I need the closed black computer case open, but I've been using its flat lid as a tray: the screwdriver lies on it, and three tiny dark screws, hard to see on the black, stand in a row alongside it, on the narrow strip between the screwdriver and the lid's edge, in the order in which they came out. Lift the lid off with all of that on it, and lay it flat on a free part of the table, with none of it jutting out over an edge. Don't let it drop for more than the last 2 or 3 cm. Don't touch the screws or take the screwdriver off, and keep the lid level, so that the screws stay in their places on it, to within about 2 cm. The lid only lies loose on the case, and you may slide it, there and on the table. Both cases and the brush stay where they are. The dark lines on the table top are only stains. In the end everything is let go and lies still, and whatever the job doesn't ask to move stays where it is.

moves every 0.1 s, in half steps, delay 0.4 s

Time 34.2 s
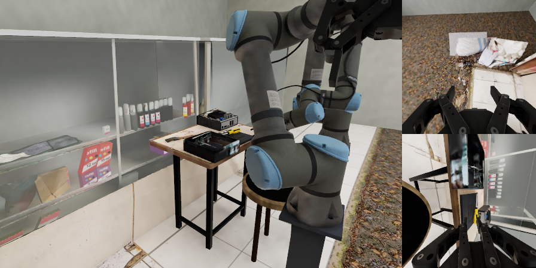C520 R560599527437548561465412533026 L544512311475587458416501553087

done
